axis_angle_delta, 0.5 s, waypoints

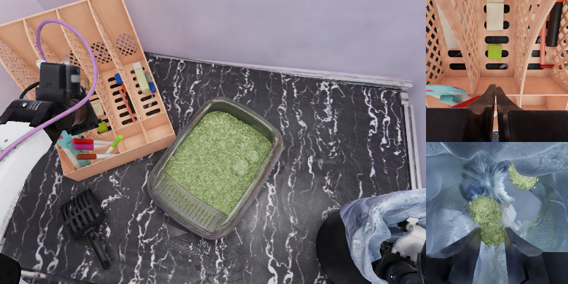R 212 -369 84, 32 -9 -94, -23 -97 2, 32. L 460 360 121, 44 27 -85, 52 -86 0, 0. Camera 229 2 775, 33 5 -94, 15 -99 0

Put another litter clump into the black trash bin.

right position: 1.0 -0.4 -2.5; rotation: -0.92 -0.08 0.39 1.6; gripper: 4.5
left position: 0.0 0.0 0.0
